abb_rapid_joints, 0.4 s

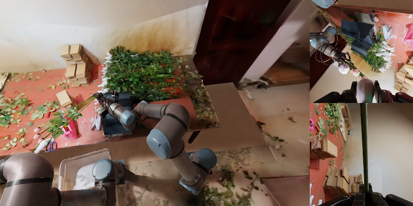R joints 136 -59 102 -219 -88 -261, 436 354 353, 67 73 -9, 17 -4 99, 7. L joints 184 -76 81 -27 -139 127, 42 682 403, 80 -55 -24, 34 75 -57, 32. Camera -127 -3 1103, 52 -3 -85, -10 -100 -2
T_ROB_R: MoveAbsJ [136.5,-59.0,102.4,-218.6,-88.5,-260.7], vmax, fine, tool0;
T_ROB_R: g_MoveTo 7.0;
T_ROB_L: MoveAbsJ [184.1,-75.8,80.7,-27.2,-139.3,127.3], vmax, fine, tool0;
T_ROB_L: g_MoveTo 32.1;

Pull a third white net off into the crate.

T_ROB_R: g_MoveTo 0.3;
T_ROB_L: MoveAbsJ [184.2,-75.7,80.6,-27.1,-139.2,127.5], vmax, fine, tool0;
T_ROB_L: g_MoveTo 66.0;
